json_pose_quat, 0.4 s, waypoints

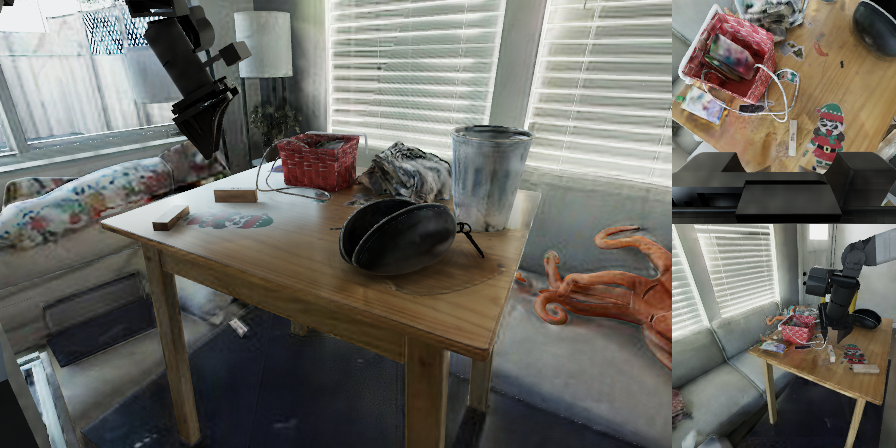R 403 211 94, 37 -26 -89, -67 -74 -6, 41. Camera 105 -440 244, 62 67 -40, 73 -68 -1
{"arm": {"position": [0.403, 0.211, 0.094], "rotation": [0.056, 0.906, -0.354, 0.224], "gripper": 0.041}}

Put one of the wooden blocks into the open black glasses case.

{"arm": {"position": [0.392, 0.214, 0.070], "rotation": [0.088, 0.909, -0.359, 0.193]}}
